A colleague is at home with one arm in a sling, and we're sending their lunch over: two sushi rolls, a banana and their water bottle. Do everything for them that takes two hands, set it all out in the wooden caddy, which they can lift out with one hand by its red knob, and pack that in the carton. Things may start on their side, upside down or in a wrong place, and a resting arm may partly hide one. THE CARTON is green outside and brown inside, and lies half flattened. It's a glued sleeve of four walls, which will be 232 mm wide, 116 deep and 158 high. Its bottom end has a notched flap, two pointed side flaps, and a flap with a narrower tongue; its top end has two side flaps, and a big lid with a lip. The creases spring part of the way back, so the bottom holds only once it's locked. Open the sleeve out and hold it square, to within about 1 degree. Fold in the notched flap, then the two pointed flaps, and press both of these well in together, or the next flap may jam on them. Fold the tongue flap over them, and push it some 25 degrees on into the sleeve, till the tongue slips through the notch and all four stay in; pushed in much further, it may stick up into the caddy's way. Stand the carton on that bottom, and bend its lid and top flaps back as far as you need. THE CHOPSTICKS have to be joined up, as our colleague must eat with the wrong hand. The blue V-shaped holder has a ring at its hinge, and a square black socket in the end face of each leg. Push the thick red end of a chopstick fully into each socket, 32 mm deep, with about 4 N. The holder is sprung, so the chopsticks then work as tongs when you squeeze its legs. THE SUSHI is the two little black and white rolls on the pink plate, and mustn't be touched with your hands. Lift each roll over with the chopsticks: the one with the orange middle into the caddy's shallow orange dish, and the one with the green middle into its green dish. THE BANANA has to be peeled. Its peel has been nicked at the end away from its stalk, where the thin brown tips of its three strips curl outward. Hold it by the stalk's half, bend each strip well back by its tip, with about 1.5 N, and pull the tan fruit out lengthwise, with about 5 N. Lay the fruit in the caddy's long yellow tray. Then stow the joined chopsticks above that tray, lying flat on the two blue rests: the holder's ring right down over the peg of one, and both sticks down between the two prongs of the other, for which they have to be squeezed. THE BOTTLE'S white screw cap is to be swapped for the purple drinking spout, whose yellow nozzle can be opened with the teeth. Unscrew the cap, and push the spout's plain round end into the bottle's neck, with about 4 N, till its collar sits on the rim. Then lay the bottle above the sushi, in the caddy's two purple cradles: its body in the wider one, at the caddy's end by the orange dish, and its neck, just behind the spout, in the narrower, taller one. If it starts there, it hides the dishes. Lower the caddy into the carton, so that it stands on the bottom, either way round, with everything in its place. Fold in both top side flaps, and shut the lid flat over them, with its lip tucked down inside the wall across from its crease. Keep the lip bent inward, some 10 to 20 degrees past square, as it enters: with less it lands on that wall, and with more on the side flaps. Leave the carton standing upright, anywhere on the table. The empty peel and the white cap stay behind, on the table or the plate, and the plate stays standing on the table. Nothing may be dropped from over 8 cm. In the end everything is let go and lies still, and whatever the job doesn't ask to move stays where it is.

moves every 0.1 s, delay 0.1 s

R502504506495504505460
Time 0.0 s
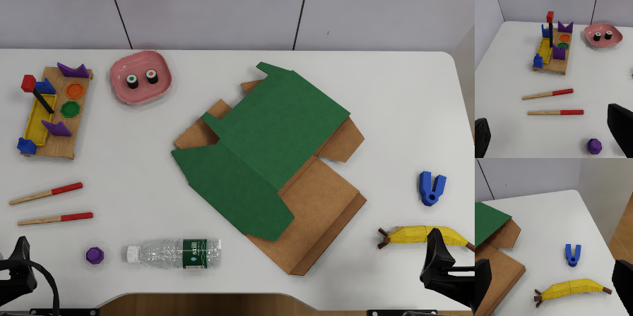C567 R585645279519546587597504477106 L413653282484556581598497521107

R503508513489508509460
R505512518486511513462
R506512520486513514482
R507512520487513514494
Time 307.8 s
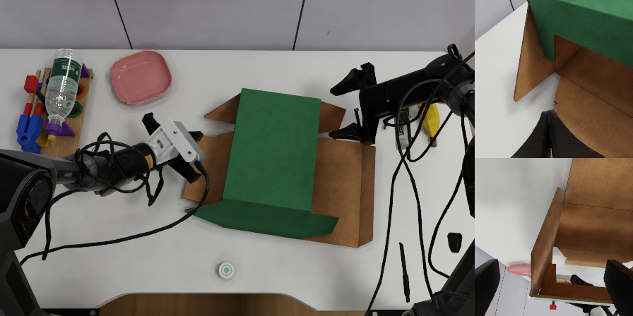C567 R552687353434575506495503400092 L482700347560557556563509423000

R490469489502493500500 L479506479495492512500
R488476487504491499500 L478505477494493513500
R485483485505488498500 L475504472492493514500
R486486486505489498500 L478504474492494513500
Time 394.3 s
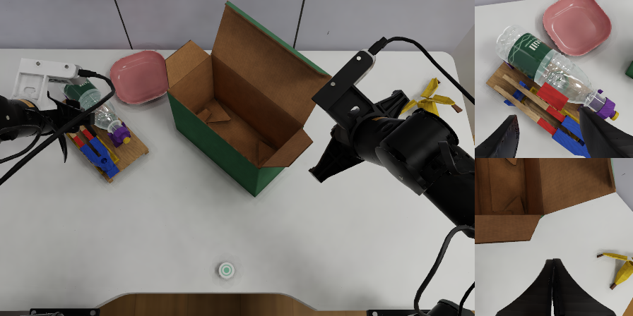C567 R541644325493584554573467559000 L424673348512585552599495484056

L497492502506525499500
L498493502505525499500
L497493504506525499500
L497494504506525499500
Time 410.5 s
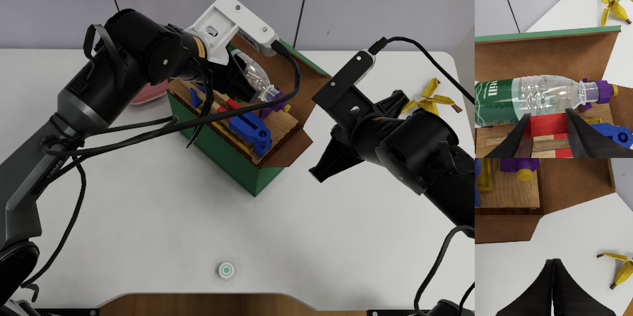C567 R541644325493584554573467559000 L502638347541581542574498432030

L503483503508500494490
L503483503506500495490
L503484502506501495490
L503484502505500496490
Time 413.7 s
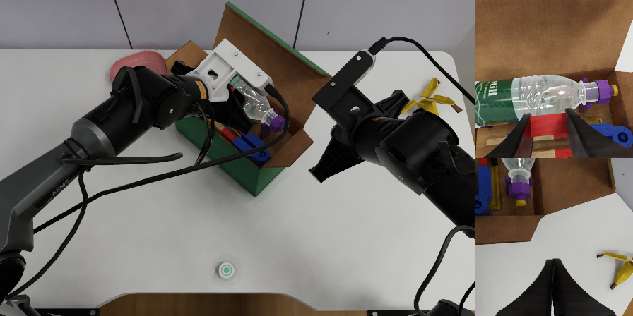C567 R541644325493584554573467559000 L503660346545577545572498431030

L500534506
L500533506
L500524505
L500519504
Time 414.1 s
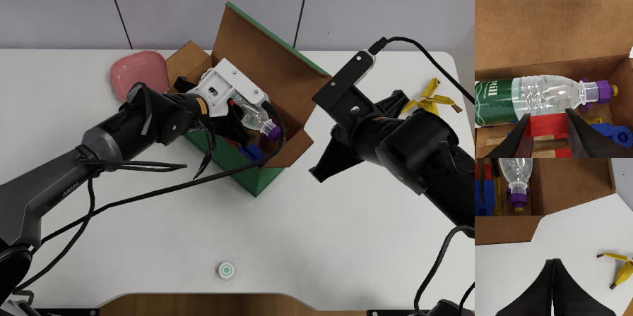C567 R541644325493584554573467559000 L503669346545577545572498431030

L499516504500499500490
L499516505
L499517504
L499516504
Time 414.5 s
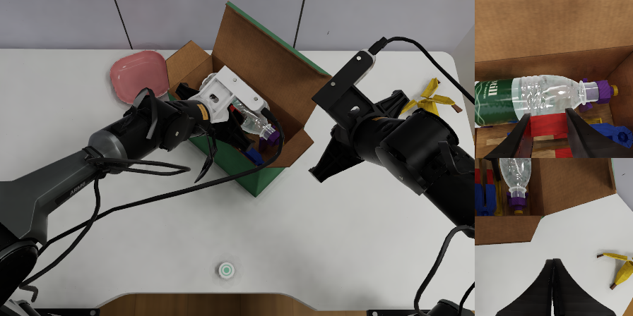C567 R541644325493584554573467559000 L503674346545577545572498431030

L498511504
L498510504
L498510504
L499511504
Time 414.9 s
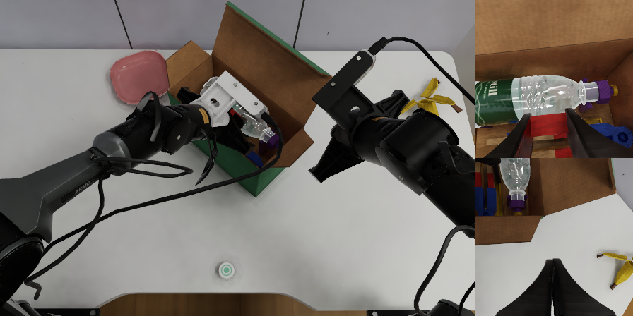C567 R541644325493584554573467559000 L503677346545577545572498431030

L498513503
L498510503
L498507503
L498507502
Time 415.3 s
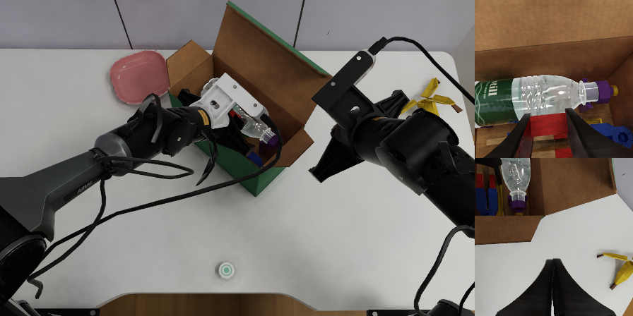C567 R541644325493584554573467559000 L503678346545577545572498431030

L497508502
L497508502
L497508503
L497508502
L497507502
L497507502
L497508502
L497508502
L497508502
L497507502
L497507502
L497508502
L497508502
L497508502
L497508502
L497508502
L497508502
L497508502
L498508502
L498508502
L498507501
L498507501
R495514498502496499500 L498507501499499501518
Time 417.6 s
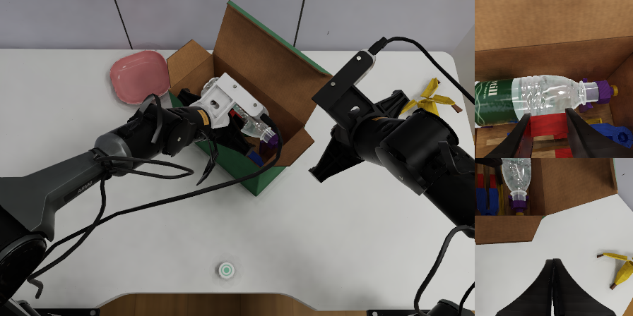C567 R541644325493584554573467559000 L503678347546576546572498431030

R491528496505491498500 L497507501499499501518
R490532496506490497500 L497507502499499501514
R488535495507488497500 L491505493497500503500
R487537495508487497500 L486500486495500504500
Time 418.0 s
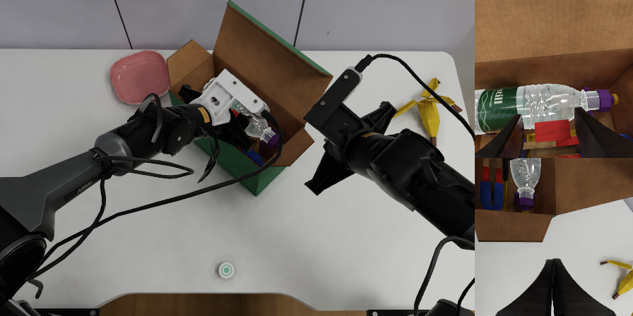C567 R539652324490582557568463564000 L504675348547573549573499432047

R488533496507489497500 L484500483495500504500
R487534496507488497500 L481503479493500505500
R486537496508487497500 L478505478492500506500
R487536495506488497500 L479507479492500507500
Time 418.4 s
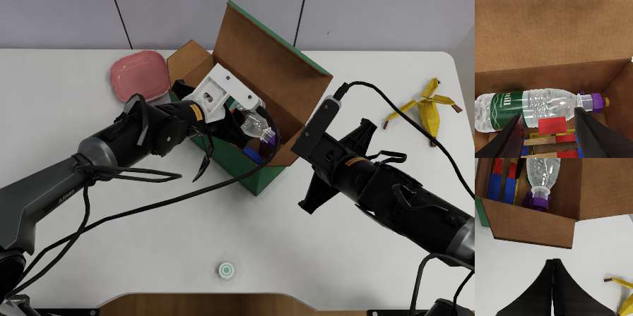C567 R535664322484576563557455569000 L501666346549571551573499432047

R491524496504492498500 L479501491492501507500
R495512498501496499500 L479495502492502507500
R498506499 L480493506492503506500
R499505498 L482491511493504505500
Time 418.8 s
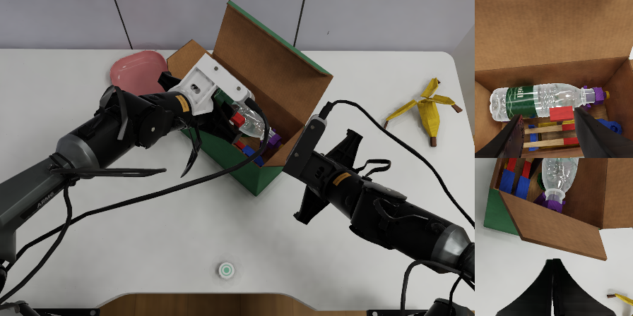C567 R533668322480574565552452570000 L496659348547572550573500431047

R499506497 L482492515493504505500
R500506497 L482495518492504505500
R500506498 L480501520491505505500
R500506498 L479505521490506506500
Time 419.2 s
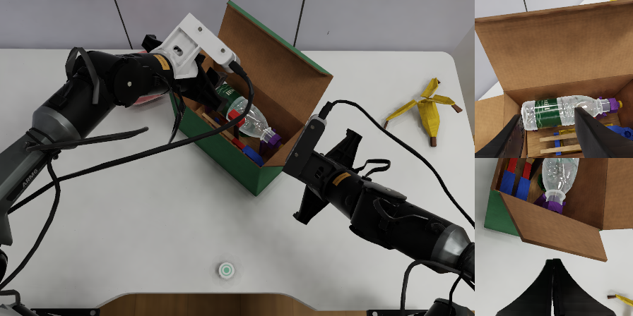C567 R533668322480574565552452571000 L492649355548571551571502430047

R500506498 L479507520490506506500
R500506498 L477514521490507505500
R500506498 L475522522489508505500
R500505498 L475526521489508504500
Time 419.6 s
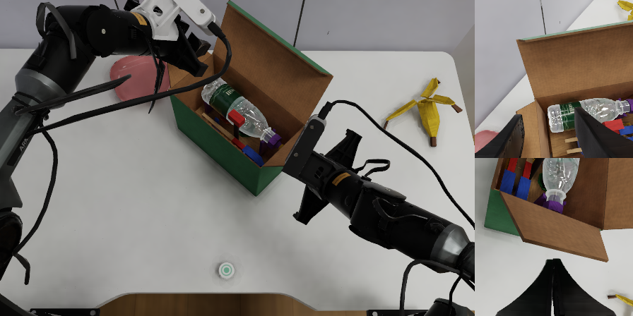C567 R533669322481574564552452571000 L483643368549573548567503426047

R500503498 L478538518490508504460
R500502498 L481547514490508503460
L484551512490507503469
L490544504490506503489
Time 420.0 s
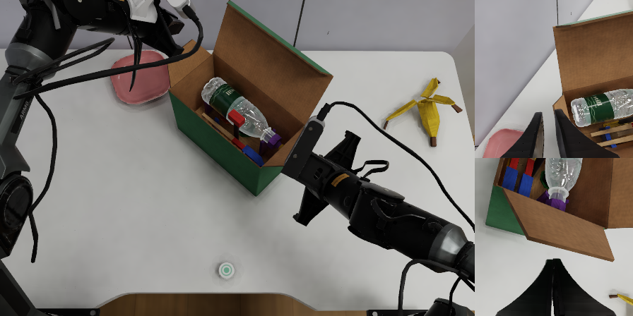C567 R533670321481574564551452571000 L475650376550575544563504423000

L494541499491505502500
L496539496491505501500
L497539495491504501500
L497541495491503501500
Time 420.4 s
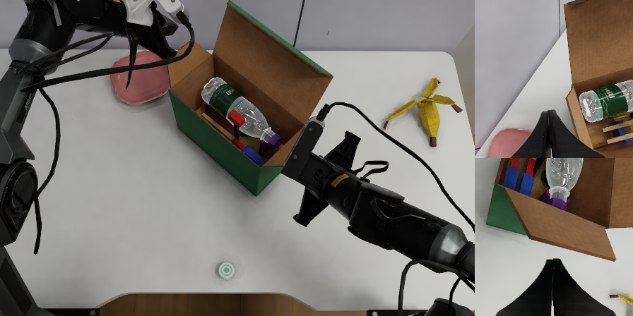C567 R533670321481575564551452571000 L474655378551575542560505420000

L496539495491502501500
L497536495491502501500
L497534494491502500500
L498534493491502500500
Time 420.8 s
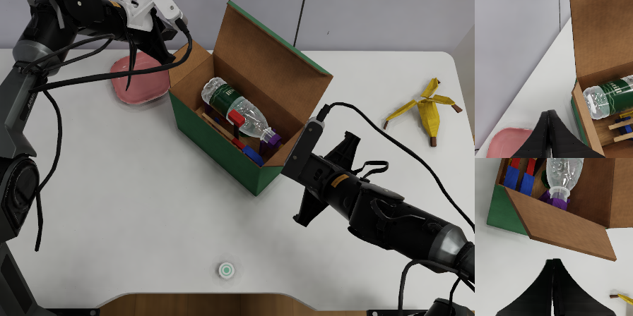C567 R533670321481575564551452571000 L473659379550576542559505420000

L498534493491502500500
L498533493491502501500
L499530492491502501500
L499528491491502500500
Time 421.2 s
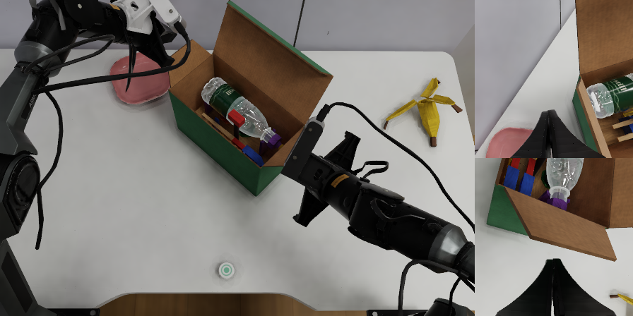C567 R533670321481575564551452571000 L472661380551576541559504419000

L499526491491502500500
L499525491491502500500
L500525490491501501500
L500525490491501501500
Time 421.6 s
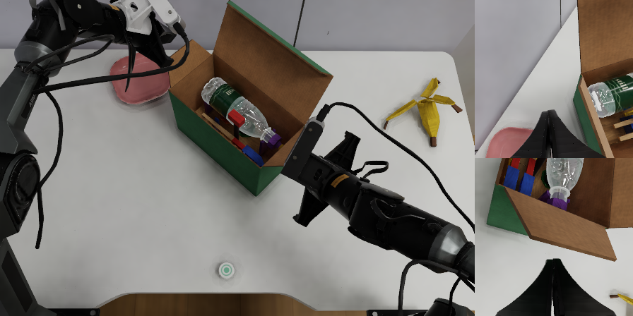C567 R533670321481575564551452571000 L472662380551576541559504419000

L500525490491501500500
L499525490491501500500
L499525490491502501500
L500524490491502501500
L500523490491502500500
L500523490491502500500
L500524490491502501500
L501524490491502501500
L501523490491502500500
L500523490491502500500
L500523490492502501500
L500523490492502501500
L500523490491502500500
L500524490491501500500
L500523490491502500500
L500523490491502500500
L500524490491502501500
L501523490491502501500
L501523490491502500500
L500523490491501500500
L500523490491502501500
L500524490491502500500
L500523490491501500500
L500523490491502501500
L500524490491502500500
L500523490491501500500
L500523490491502501500
L501524490491502501500
L500524490491501500500
L500523490491501500500
L499524490491501501500
L500524490491501501500
L499524490491501500500
R494492506 L503529483491501500500
R488484511 L508534476491501500500
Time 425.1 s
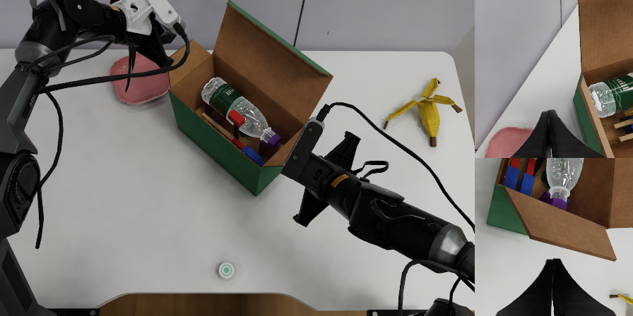C567 R533670321481575564551452571000 L472663380551576541559504420000

R483479517 L514530470492502500500
R480479518 L520521468493503500500
R479482519 L524513468494503500500
R479483519 L524510468493502500500
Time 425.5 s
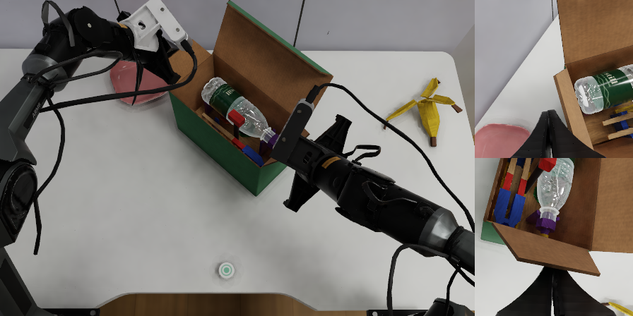C567 R528664326481574564551451571000 L475667374550577540560503420000

R479490519 L523516469492502500500
R479496518501500502500 L520521471492502501500
R481501516 L516524474492502501500
R486500511 L511523479492502501500
